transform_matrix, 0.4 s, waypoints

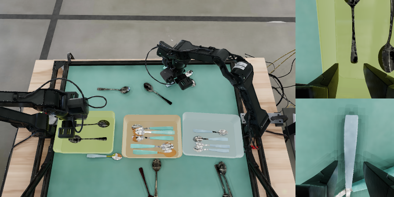R 269 -137 22, 0 0 -100, 87 50 0, 29. L 36 319 101, 12 -2 -99, -99 0 -12, 30. Camera -290 -16 1016, 42 2 -91, 0 -100 -2
right matrix: -0.496 0.868 0.001 0.269 0.868 0.496 -0.004 -0.137 -0.003 -0.001 -1.000 0.022; gripper: 0.029
left matrix: -0.003 -0.992 0.125 0.036 -1.000 0.001 -0.016 0.319 0.015 -0.125 -0.992 0.101; gripper: 0.030

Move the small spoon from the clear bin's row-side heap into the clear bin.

right matrix: -0.495 0.869 0.000 0.268 0.869 0.495 -0.005 -0.137 -0.004 -0.002 -1.000 0.014; gripper: 0.030
left matrix: -0.003 -0.992 0.123 0.036 -1.000 0.001 -0.017 0.319 0.017 -0.123 -0.992 0.101
